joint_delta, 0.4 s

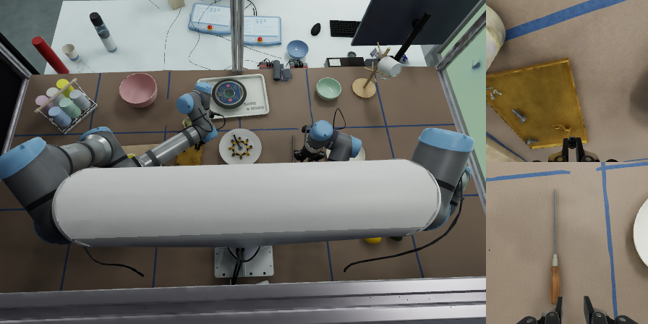R joints 34 -81 123 -92 112 70, 352 -302 142, 0 0 -100, -9 -100 0, 30. L joints -44 -143 -66 -58 -137 -13, 475 210 66, -56 17 -81, -30 -95 0, 12. Camera -165 23 1438, 37 -2 -93, -4 -100 1

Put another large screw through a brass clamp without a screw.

R500500500500500500499 L531557227402610289488
